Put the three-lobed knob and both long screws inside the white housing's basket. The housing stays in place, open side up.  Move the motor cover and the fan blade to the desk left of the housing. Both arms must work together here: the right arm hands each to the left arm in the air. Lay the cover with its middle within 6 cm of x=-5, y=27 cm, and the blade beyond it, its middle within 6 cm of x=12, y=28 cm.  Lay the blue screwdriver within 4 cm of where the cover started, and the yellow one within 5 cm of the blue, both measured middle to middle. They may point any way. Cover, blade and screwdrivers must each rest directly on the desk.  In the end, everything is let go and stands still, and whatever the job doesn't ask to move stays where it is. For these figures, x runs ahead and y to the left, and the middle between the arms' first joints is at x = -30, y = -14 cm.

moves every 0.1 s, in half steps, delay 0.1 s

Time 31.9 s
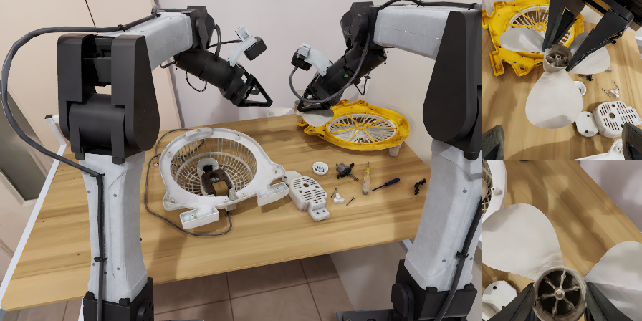C542 R536598401445578531546497589036 L514588396582557507523479405086

R498496500 L500504496
L500504496
L500504496
L500504496
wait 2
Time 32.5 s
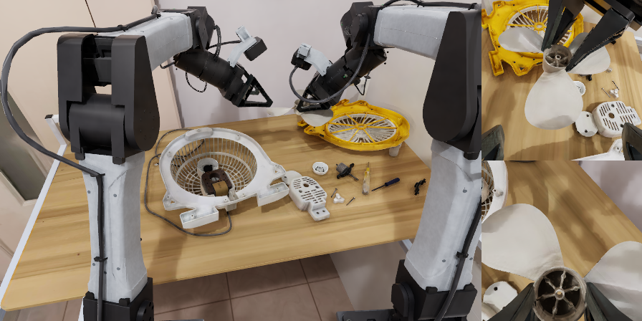C542 R536597401445578531546498589036 L515588396582557507523479405086

hold
hold
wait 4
R500500500 L517480489502502498500
L535464478504502496500
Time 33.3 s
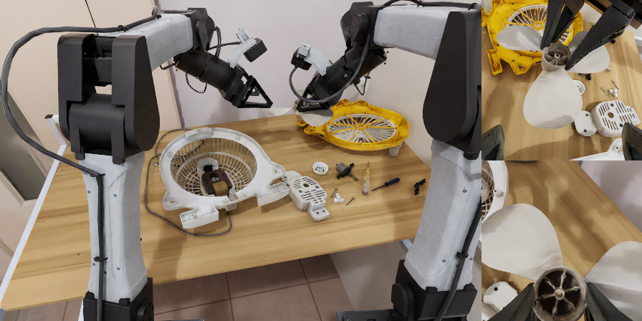C542 R536597401445578531546497589036 L514588396582557507523478405086

L541502490502500500500
L544540499498498506500
L540550502496498506500
L536554504496496508500
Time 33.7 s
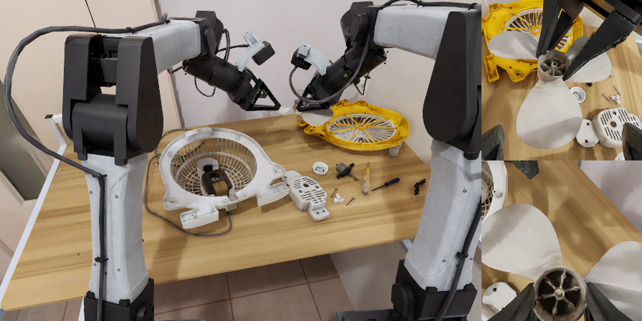C542 R536597401445577531546497589036 L520591396583555507522479405086

L532554506496496508500
L530554504494498508500
L528540498494500504500
L526528494494502500500
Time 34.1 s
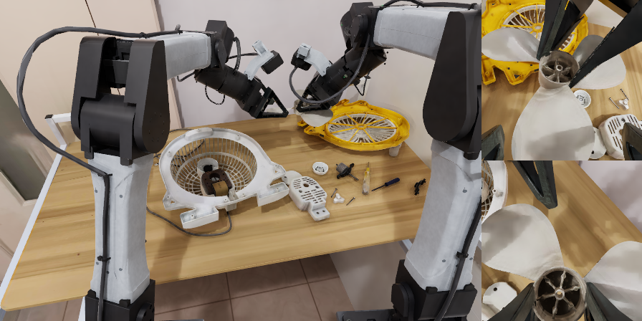C542 R536598401445578531546498589036 L524596397583555508523479405086

L506518502494498500500
L485516513494494500500
L485514513500496502500
L491514509504500502500
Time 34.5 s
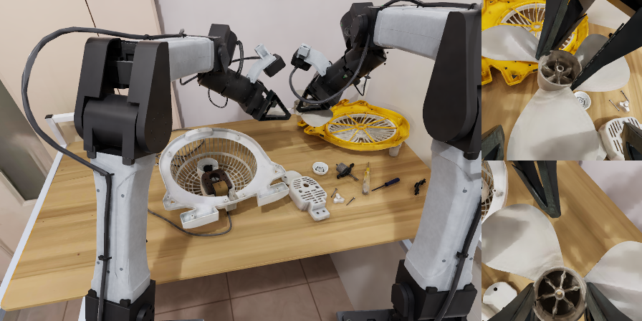C542 R536598401445578531546498589036 L525598397583555508524477405086

L496512506504502502494
L498512504502502502494
L498512504502502502488
L498512506502502502488
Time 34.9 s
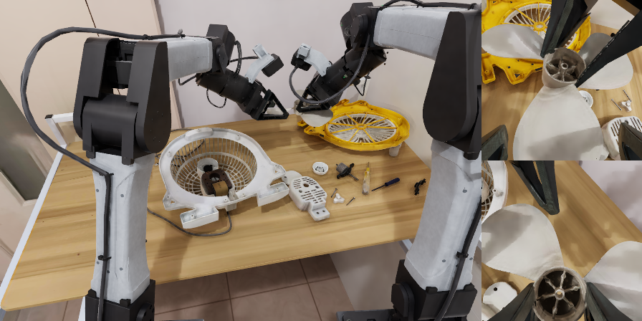C542 R536598401445578531546498589036 L524598398583555508524478405078

L498512506502502502488
L498512506502502502488
L498510504502502502488
L498508504502502502488
